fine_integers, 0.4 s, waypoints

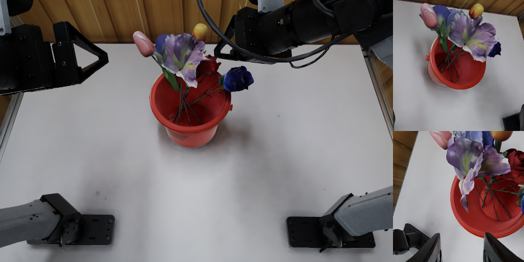R 251 -44 356, 31 60 -73, 34 -79 -51, 34. L 173 182 418, 59 -43 -69, -16 -89 42, 98. Camera -81 6 719, 44 1 -90, 1 -100 0
25120,-4368,35635,-24508,-3125,-5468,3447,17298,18215,41778,25243,-197,8853,9820

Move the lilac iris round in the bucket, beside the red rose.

27119,-392,29653,-25199,-366,-4396,3439,17323,18224,41773,25232,-199,8860,9820
